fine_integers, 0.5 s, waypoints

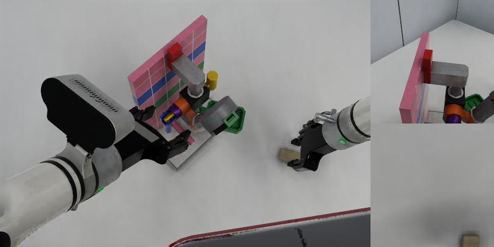R 310 -191 32, 10 23 -97, -92 38 0, 37. L 326 49 233, 48 -57 -67, -72 -69 7, 58. Camera 100 55 831, 35 -6 -93, -16 -99 0
30998,-19143,3186,-16221,24299,2091,3739,32648,4939,23278,23736,-9703,10161,5794

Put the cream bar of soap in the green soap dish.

31181,-18813,1618,-16159,24332,2095,3766,32641,4944,23274,23732,-9712,10166,5898
